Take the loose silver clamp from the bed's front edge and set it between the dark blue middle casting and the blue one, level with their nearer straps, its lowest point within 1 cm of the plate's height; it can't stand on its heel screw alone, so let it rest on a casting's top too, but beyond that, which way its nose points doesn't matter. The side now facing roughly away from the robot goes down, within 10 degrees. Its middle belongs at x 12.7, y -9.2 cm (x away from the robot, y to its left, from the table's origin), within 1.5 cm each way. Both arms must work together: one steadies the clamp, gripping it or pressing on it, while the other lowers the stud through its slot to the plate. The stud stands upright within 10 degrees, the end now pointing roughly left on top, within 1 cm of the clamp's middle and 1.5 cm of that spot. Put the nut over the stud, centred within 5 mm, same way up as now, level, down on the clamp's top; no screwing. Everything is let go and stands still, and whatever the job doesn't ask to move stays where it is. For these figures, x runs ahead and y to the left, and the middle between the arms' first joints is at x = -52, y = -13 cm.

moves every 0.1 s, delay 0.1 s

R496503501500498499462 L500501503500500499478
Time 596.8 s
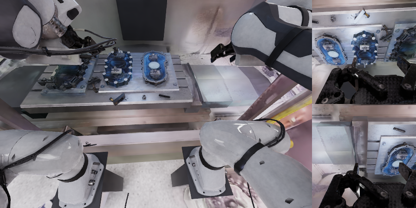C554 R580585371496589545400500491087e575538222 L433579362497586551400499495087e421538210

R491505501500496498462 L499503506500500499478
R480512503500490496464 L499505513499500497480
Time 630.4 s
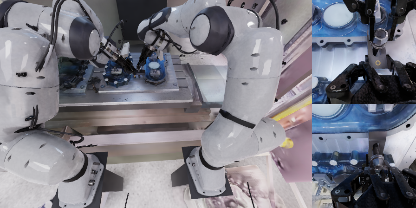C554 R475646437450587496507499400026e554540342 L470661437564576505507500400041e437543335

R500502500 L499502499
R500502500 L499502499
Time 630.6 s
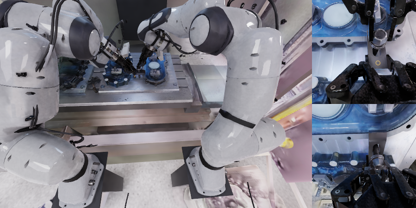C554 R475647437450587495507499400026e554540342 L470661437564576505507500400041e437543335

L499502499
R500502500 L499502499
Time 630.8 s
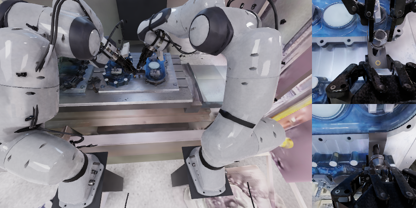C554 R475647437450587495507499400026e554540342 L470661437564576505507500400041e437543335

R500502500 L499502499
R500502500 L499502499
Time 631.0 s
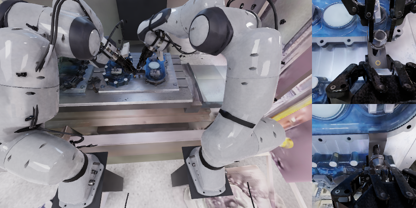C554 R475648437450587495507499400026e554540343 L470661437564576505507500400041e437543335

R500503500 L499502499
R500504500 L499502499
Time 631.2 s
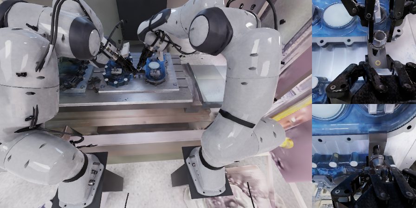C554 R475648437451587495507499400026e554541343 L470661437564576505507500400041e437543335

R500506500 L499502499
R499506500 L499502499
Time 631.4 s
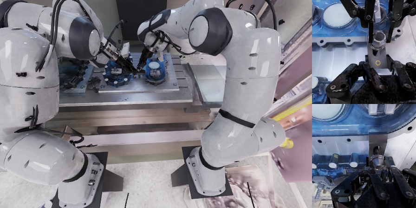C554 R476649437451587495507499400026e554541343 L470661437564576505507500400041e437543335

R499507500 L499502499
R499507500 L499502499
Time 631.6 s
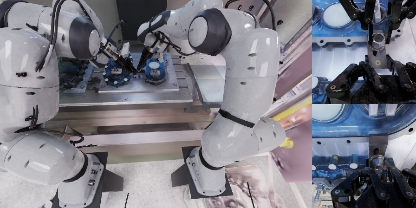C554 R476651437451587495508499400026e553542343 L470661437564576505507500400041e437543335

R500506500 L499502499
R499504500 L499502499
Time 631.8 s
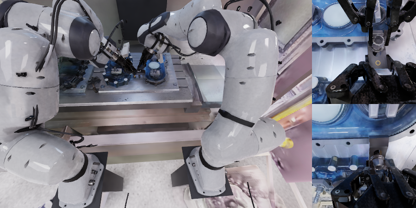C554 R476652437451587495508499400026e553542344 L470661437564576505507500400041e437543335

R499503500 L499502499
R499504500 L499502499
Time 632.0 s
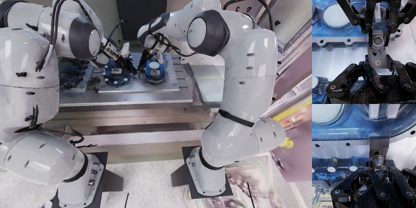C554 R476653437451587495507499400026e553542344 L470661437564576505507500400041e437543335

R500505500 L499502499
R500500500 L499502499
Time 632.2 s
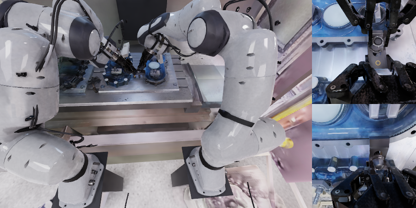C554 R475653437451587496507499400026e553543344 L470661437564576505507500400041e437543335

L499502499
L499502499
L499502499
R500500500500500500521 L499502499500500501521
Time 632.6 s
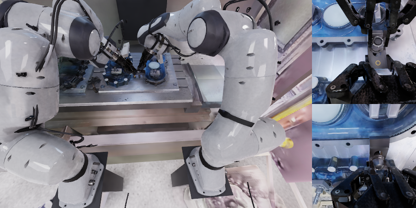C554 R475653437450587496507499400026e553543344 L470661437564576505507500400041e437543335

R500500500500500500521 L499502499500500501521
R500500500500500500521 L499502499500500501521
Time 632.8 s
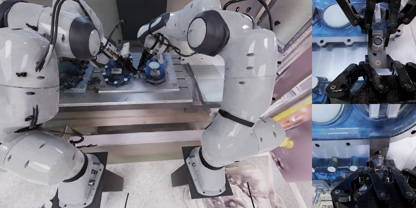C554 R475653437450587496507499400029e553543344 L470661437564576505507500400044e437543335

R500500500500500500515 L500499499500500501515
R504490500500500500507 L495487500500500500507
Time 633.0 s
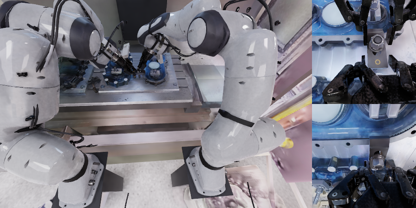C554 R475653437450587496507499400044e553542344 L470662437564577505507500400058e437543335

R508479501 L490479499
R514463500 L482466497
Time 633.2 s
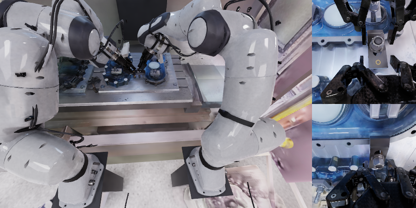C554 R476651438450587496507500400047e554542344 L469659437564577505507501400062e437542334

R517456499 L478459496
R518457499 L478458496
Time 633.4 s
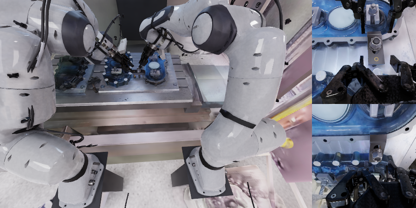C554 R479643438450587496507500400048e556538341 L465652437564577505507501400062e435539332

R517460499 L480462496
R509479499 L490481498
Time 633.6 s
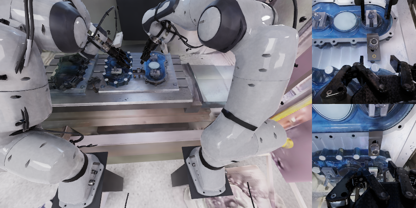C554 R483634438450587496507500400048e558534338 L461643437564577505507501400062e432535329

R503494498 L497495498
R499505498 L502504499
